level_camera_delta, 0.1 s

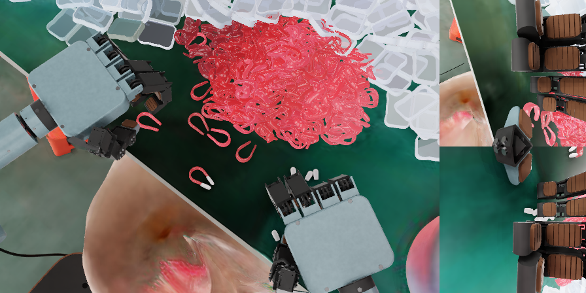R 101 748 156, -5 99 16, -3 16 -99, 26, tips -72 -77 104, -74 -111 111, -52 -124 110, -14 -82 62, 5 -92 54. L -102 727 307, 18 98 2, 53 -11 84, 17, tips -69 82 100, -72 115 108, -44 111 100, -12 82 61, 8 92 52. Camera 756, 1 94 33, 100 -1 0

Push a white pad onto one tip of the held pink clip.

R495499500500501500503t500500500i500500500m500500500r500500499l500500499 L500500500500500500498t500500500m500500500r500500500l500500501
